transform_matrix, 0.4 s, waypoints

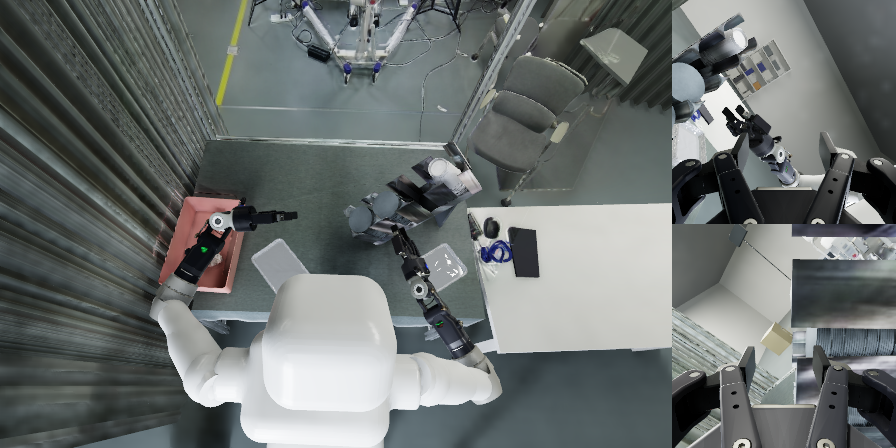R 432 -234 289, 95 30 1, 19 -58 -79, 51. L 417 88 402, 2 -99 13, -52 10 85, 67. Camera -15 -25 1223, 44 -1 -90, 1 -100 2
right matrix: 0.233 0.189 0.954 0.432 -0.756 -0.582 0.300 -0.234 0.612 -0.791 0.008 0.289; gripper: 0.051
left matrix: 0.853 -0.522 0.019 0.417 0.084 0.102 -0.991 0.088 0.516 0.847 0.131 0.402; gripper: 0.067

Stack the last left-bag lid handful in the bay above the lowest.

right matrix: 0.233 0.183 0.955 0.408 -0.756 -0.584 0.296 -0.242 0.611 -0.791 0.002 0.306; gripper: 0.070
left matrix: 0.851 -0.524 0.020 0.417 0.086 0.102 -0.991 0.089 0.517 0.846 0.132 0.402
